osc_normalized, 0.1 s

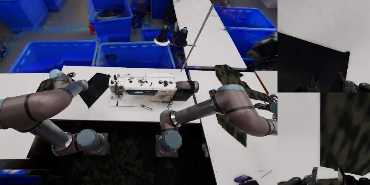R 282 -992 163, 43 4 -90, 22 97 14, 42. L 458 498 93, 26 -11 -96, 48 88 3, 42. Camera -159 -49 1065, 52 0 -86, 2 -100 1

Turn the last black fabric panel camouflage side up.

[0.000, 0.000, 0.000, 0.000, 0.000, 0.000, 0.05, 0.012, -0.152, -0.022, -0.042, -0.028, -0.010, 0.04]
